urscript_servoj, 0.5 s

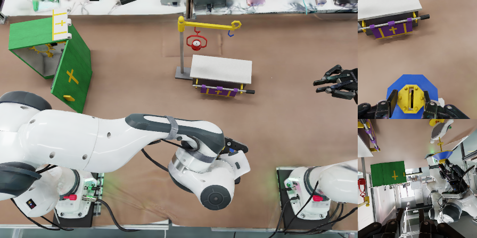R joints 13 -27 -43 -149 46 83 58, 306 -445 371, -10 97 -21, -99 -7 14, 24. L joints -50 17 -40 -114 53 129 -99, 116 -120 228, 50 -22 -84, -40 -92 0, 42. Camera -38 26 1051, 32 2 -95, 0 -100 -2
servoj([0.2276, -0.4644, -0.7516, -2.6034, 0.8086, 1.4426, 1.0043]) # right
rq_move(183) # right
servoj([-0.8701, 0.2904, -0.6990, -1.9901, 0.9264, 2.2577, -1.7327]) # left
rq_move(129) # left

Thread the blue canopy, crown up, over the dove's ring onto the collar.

rq_move(184) # right
servoj([-0.8714, 0.3025, -0.7031, -1.9659, 0.9128, 2.2405, -1.7114]) # left
rq_move(249) # left
